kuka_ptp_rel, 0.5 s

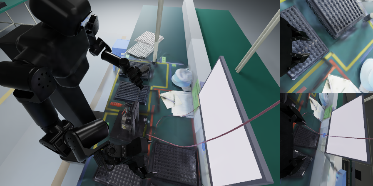R joints 3 -10 -15 -135 23 73 55, 468 -326 314, 79 23 -57, 27 -96 -2, 107. L joints 17 29 -16 -108 92 15 79, 306 280 49, 18 23 -96, 76 -65 -1, 49. Camera 426 -473 913, -10 62 -78, 99 16 1

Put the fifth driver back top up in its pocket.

L: PTP_REL {A1 1.86, A2 -2.61, A3 -3.34, A4 -4.35, A5 -6.75, A6 -3.52, A7 3.15}
L: GRIP(107.1)
